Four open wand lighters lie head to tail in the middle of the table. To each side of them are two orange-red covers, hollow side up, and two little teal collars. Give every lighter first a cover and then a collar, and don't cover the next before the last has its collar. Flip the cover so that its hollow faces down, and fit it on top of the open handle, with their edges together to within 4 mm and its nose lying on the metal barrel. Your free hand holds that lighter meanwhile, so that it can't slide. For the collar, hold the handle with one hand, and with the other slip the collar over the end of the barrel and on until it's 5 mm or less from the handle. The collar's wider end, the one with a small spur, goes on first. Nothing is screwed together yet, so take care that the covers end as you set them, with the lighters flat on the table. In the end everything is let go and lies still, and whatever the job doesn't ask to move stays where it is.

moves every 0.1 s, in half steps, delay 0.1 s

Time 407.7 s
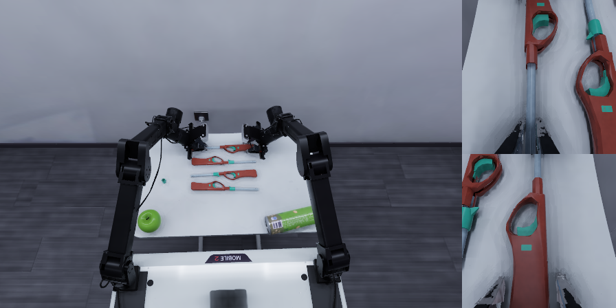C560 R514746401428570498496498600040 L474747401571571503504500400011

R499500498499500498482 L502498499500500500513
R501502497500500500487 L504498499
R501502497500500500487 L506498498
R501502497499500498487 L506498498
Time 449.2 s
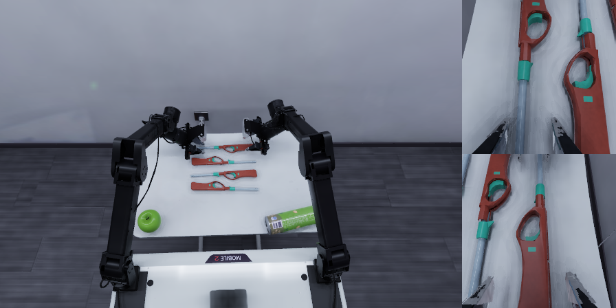C560 R515735399428570496495500600064 L471742397567575503508498400035

R543460461502502495522 L467424461506504493540
R539476462502500493513 L472442464504504494537
R525486480 L487452481505504492518
R520486484 L495452487507504491507
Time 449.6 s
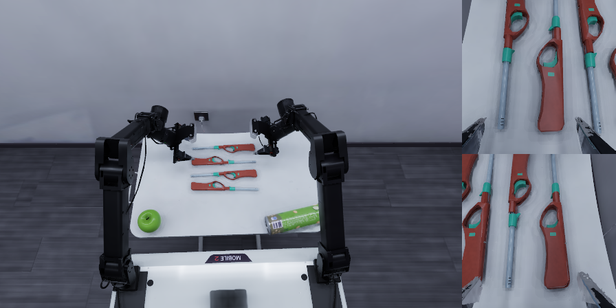C560 R522727393431572497496500600085 L462733390565576503507497400081

R520488480 L494456485507504491500
R521486482501502497500 L493454486505504492500
R516488486 L497456491505502492500
R513492489 L499460492505502492500
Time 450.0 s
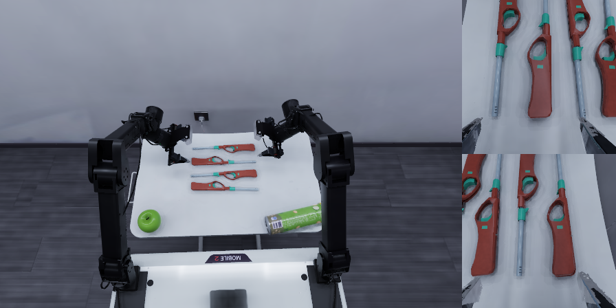C560 R525725390431573497496500600085 L459730386564577502506498400085

R512492491 L502462493505502492500
R512492491501500497500 L502462495507502491500
R510492492 L503462497507502489500
R511494490 L503462497507502489500
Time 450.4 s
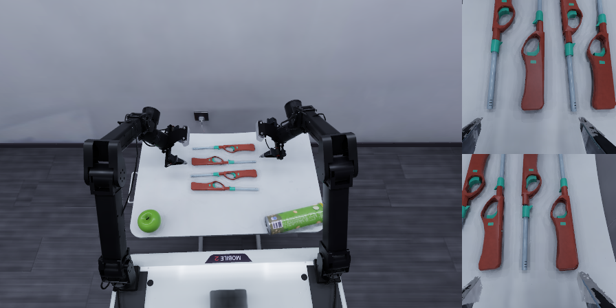C560 R527724388432573498496499600085 L457728384563577502506498400085

R510496492 L504464499505502490500
R507498495 L509468501505502490500
R503500497 L513470506507502489500
L514470508507502489500
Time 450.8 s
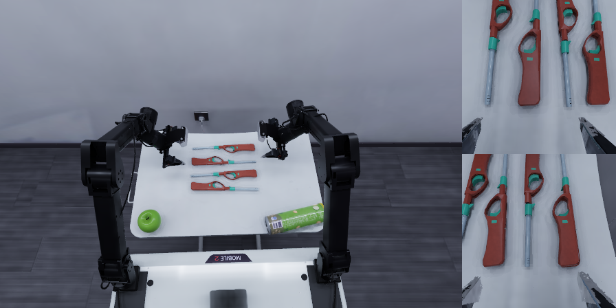C560 R528723387432573498496499600085 L456727383563578501506497400085

L514470508507502489500
L514470508507502489500
L513474506505502490500
L508482504504500492500
